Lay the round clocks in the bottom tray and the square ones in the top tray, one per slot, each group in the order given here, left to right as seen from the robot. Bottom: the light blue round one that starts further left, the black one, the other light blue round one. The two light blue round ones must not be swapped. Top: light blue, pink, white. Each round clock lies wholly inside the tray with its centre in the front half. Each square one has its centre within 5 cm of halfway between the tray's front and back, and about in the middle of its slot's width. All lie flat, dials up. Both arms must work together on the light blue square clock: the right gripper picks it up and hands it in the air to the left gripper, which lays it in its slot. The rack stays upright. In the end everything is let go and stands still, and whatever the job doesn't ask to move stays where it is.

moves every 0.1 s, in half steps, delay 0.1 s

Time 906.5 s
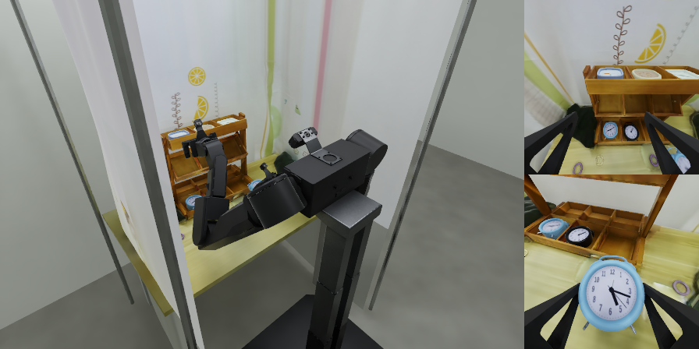C534 R494735568435556552562500578087e594718508 L431657536447530579583499556099e450694441

R415486562511534509490
R418494567506526505490
R426504571502516501490
R449516575498510496490
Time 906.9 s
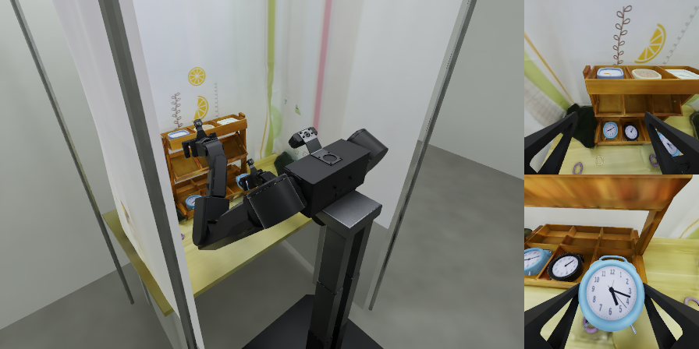C534 R477734579444550566577500564087e572716510 L431657536447530579583499556099e450694441

R464524572495506493490
R481530552491504492490
R490532533488504492490
R496516517494502498490
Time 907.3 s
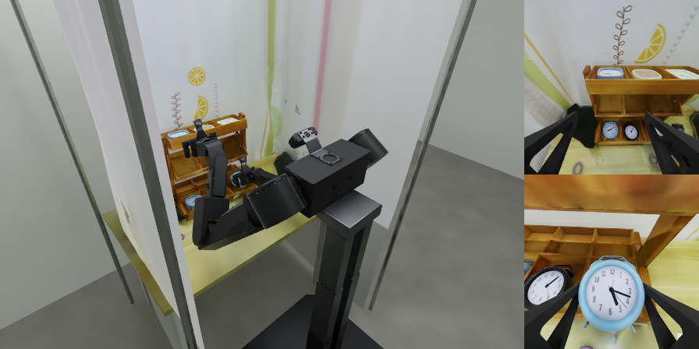C534 R471739590449555566579498561087e561710518 L431657536447530579583499556099e450694441

R498498509
R501486508
R499482510
R499482510
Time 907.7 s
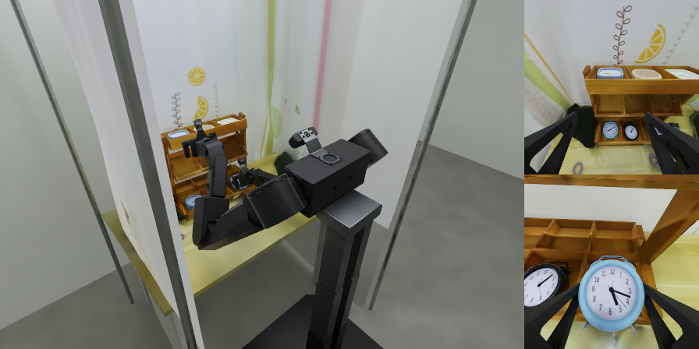C534 R470743591451559564579498561087e559708519 L431657536447530579583499556099e450694441

R499482510
R499482510
R499482510
R501484508
R499486507
R499486507
R499486507
R500488506
R500488506
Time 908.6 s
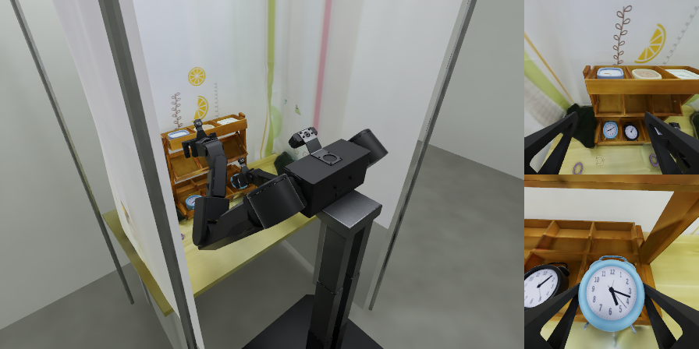C534 R470743591451559565579499561087e559708519 L431657536447530579583499556099e450694441

R500490506
R500492506
R500492506
R500494506
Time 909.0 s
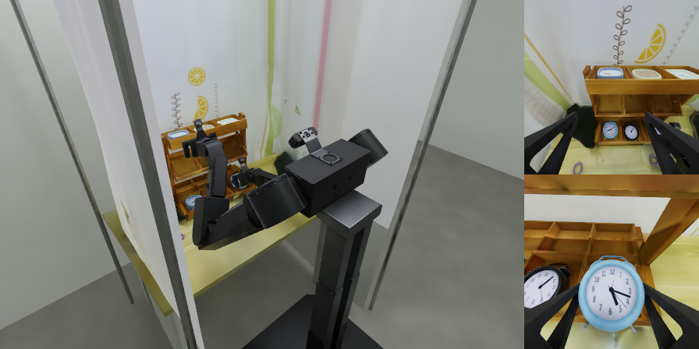C534 R470742591451558565579499561087e559708519 L431657536447530579583499556099e450694441

R502494504
R502496504
R502496504
R502496504
R502496504
R502496504
R503498503
R503498503
hold
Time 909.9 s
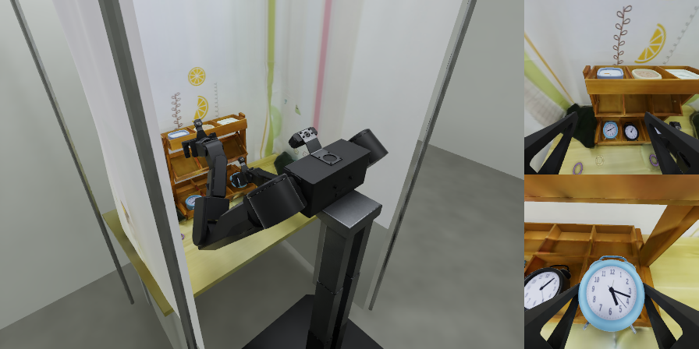C534 R470741591451558565579499561087e559708519 L431657536447530579583499556099e450694441

hold
hold
R496512505497498497490
R491522508495494496490
R495530512492496493490
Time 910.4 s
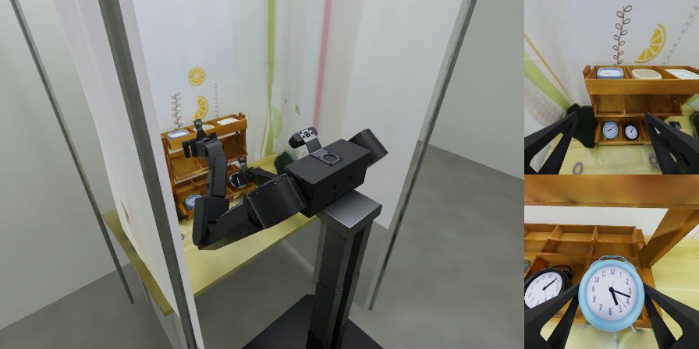C534 R469741591449557564579500562087e558708519 L431657536447530579583499556099e450694441

R505540510489500491490
R509544505489502488490
R509544502489502488490
R504538501489500491490
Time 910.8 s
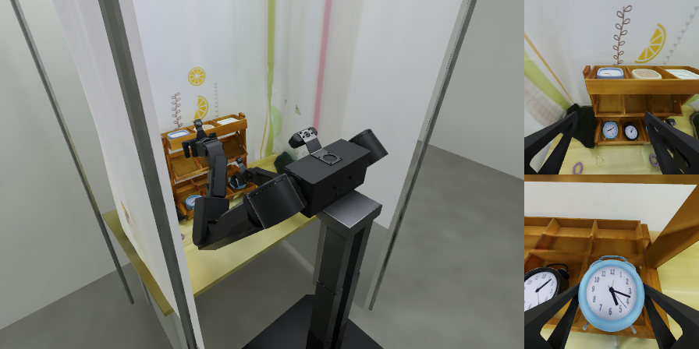C534 R468745593451563560578500563087e556705522 L431657536447530579583499556099e450694441

R504536501491500492490
R504536501491502492490
R504536498491502492490
R501528496494500495490
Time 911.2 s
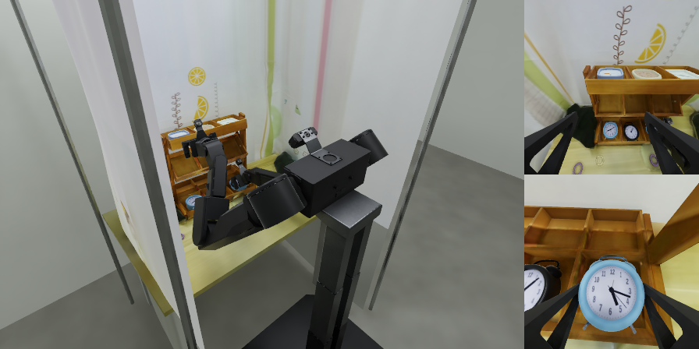C534 R468750595454568557578500562087e554703525 L431657536447530579583499556099e450694441

R497518492e496494507
R498514490
R501510496
R504510498
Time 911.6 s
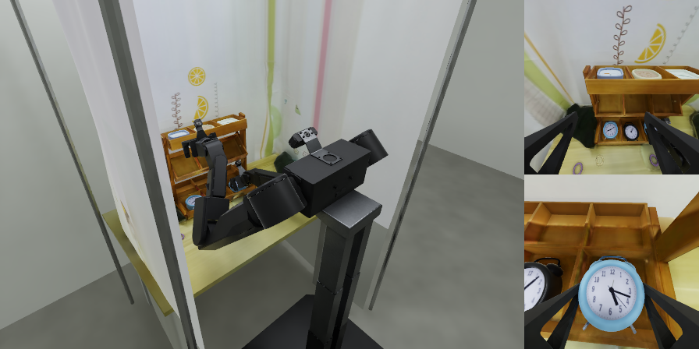C534 R467751593453569555578502563087e553702525 L431657536447530579583499556099e450694441

R504510498
R504510498
R504508498
R504510498
R504510498
R504510498
R504510498
R504508498
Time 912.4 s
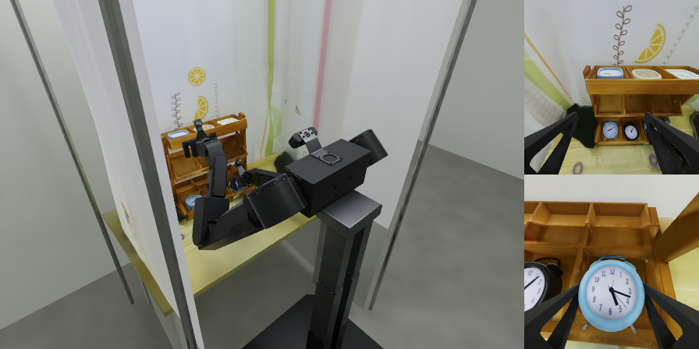C534 R467751593453569555578502563087e553702525 L431657536447530579583499556099e450694441

R503506500
R503504500
R503504500
R502504501
R502504501
hold
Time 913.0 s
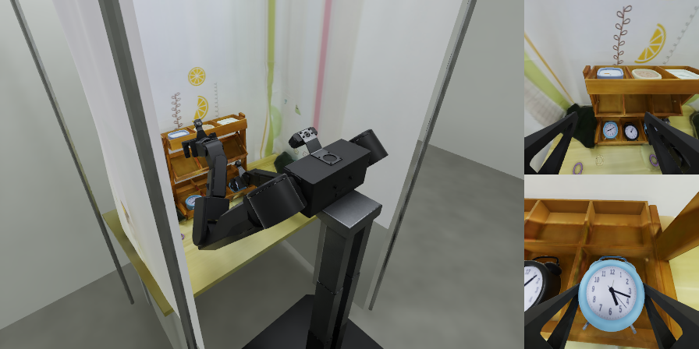C534 R467752593454569555578502563087e553701526 L431657536447530579583499556099e450694441

hold
hold
R500500500501500498514
R500502500500500500511
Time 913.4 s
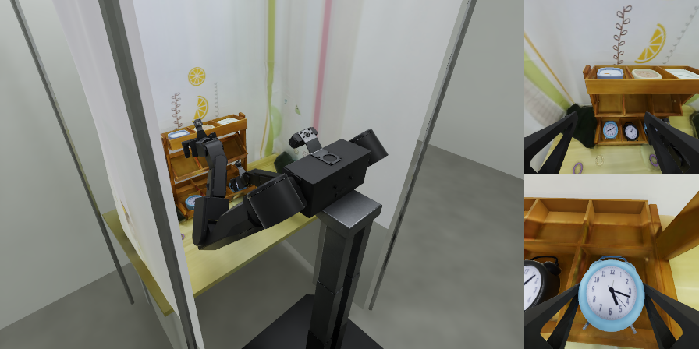C534 R468752593454570555578501563088e553701526 L431657536447530579583499556099e450694441

R500502500500500500509
R501502498
R508488491502500501500
R512474486506500505500
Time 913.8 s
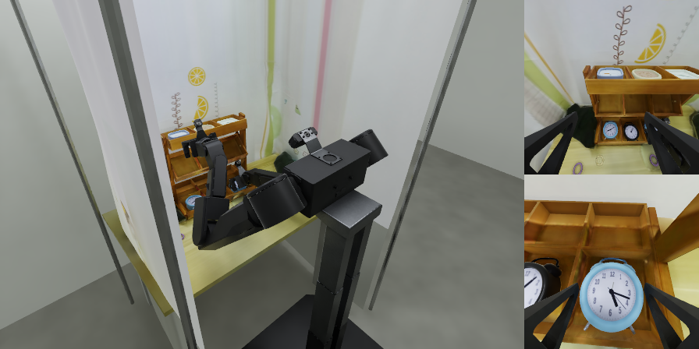C534 R467751593454569556578501563097e553702525 L431657536447530579583499556099e450694441

R521456473511498509500
R540458463510500506500
R552458452510500506500
R552458439508500507500e576546460
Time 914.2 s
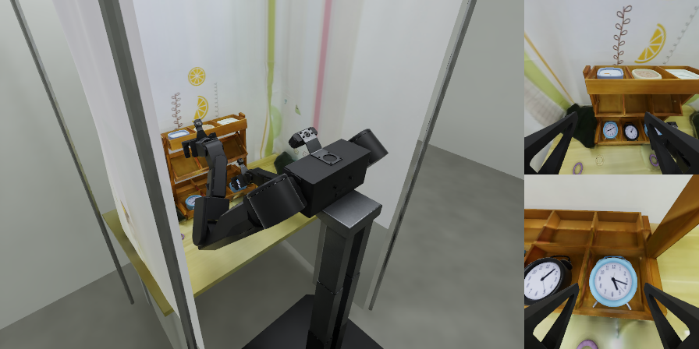C534 R471744588452565558578501563097e560708520 L431657536447530579583499556099e450694441

R542464449506500505500e563532470
R531472461506498505500
R518484482
R511494494
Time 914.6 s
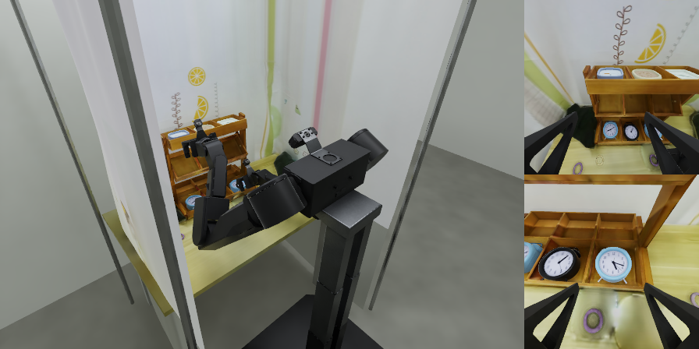C534 R477738579450562560578502563097e569714515 L431657536447530579583499556099e450694441

R513506500
R513508500
R513508500
R513508500
R511506499
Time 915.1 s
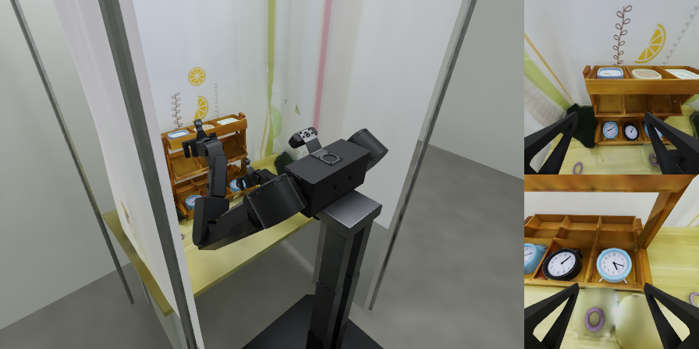C534 R478737579449561561578502563097e570714514 L431657536447530579583499556099e450694441

R507504498
hold
hold
hold
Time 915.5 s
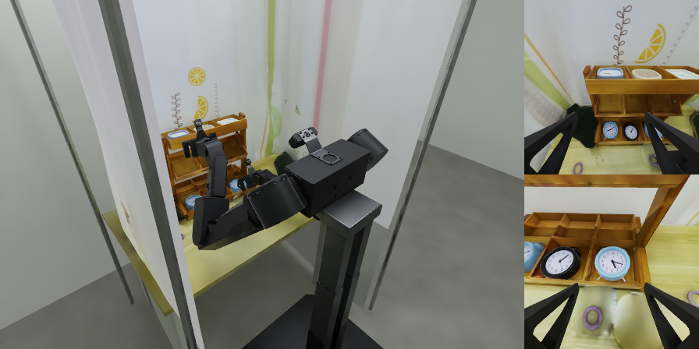C534 R479738579450562561578501563097e571714514 L431657536447530579583499556099e450694441

hold
hold
hold
hold
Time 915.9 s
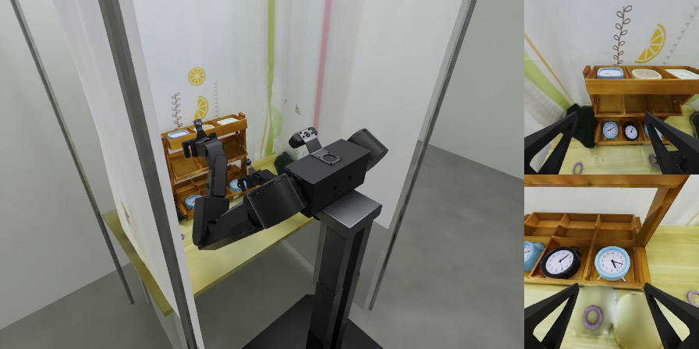C534 R479738579450562561578501563097e571714514 L431657536447530579583499556099e450694441

hold
hold
hold
hold
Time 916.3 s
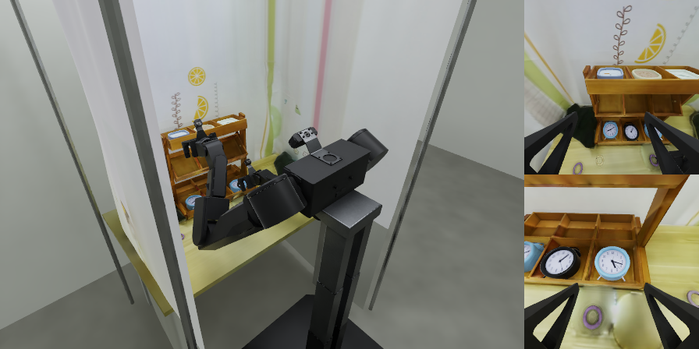C534 R479738579450561561578501563097e571714514 L431657536447530579583499556099e450694441

hold
hold
hold
hold
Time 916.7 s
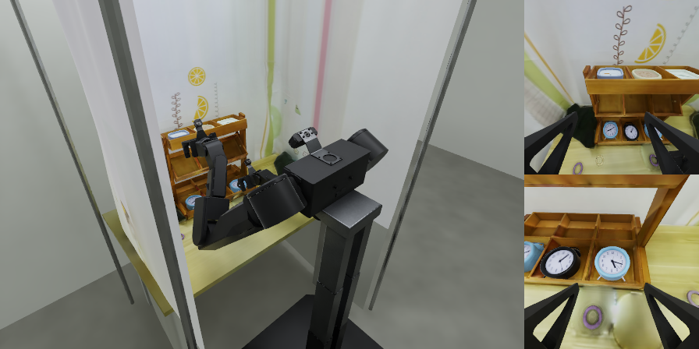C534 R479738579450561561578501563097e571714514 L431657536447530579583499556099e450694441

done
